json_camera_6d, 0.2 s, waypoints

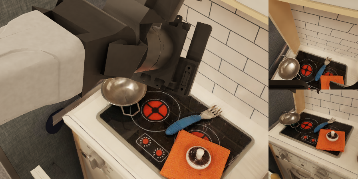R 43 -23 537, 35 -10 93, 89 33 -30, 74. Camera 597, 0 -63 -78
{"arm": {"position": [0.043, -0.023, 0.537], "rotation": [0.279, -0.937, -0.211, 0.893, 0.334, -0.301], "gripper": 0.074}}

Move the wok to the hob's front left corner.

{"arm": {"position": [0.020, 0.003, 0.590], "rotation": [0.146, -0.983, -0.110, 0.978, 0.161, -0.136], "gripper": 0.074}}
